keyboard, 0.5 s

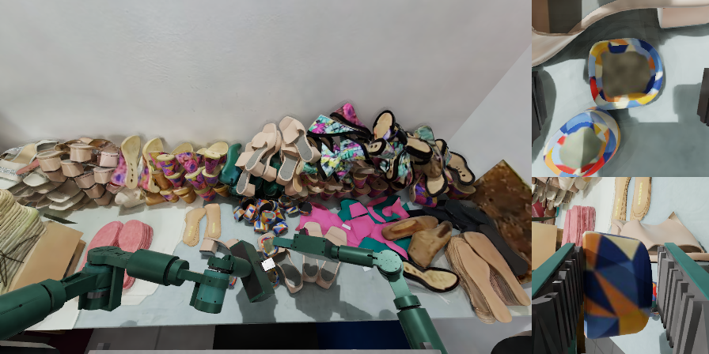R 45 655 277, -84 43 34, 50 85 16, 32. L 1 742 210, 33 92 19, 43 3 -90, 70. Base. Camera 836, 0 77 64, 100 0 0

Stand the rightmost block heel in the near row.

R> x6 L> a29 r29 w12 i4 e1 l2 x1
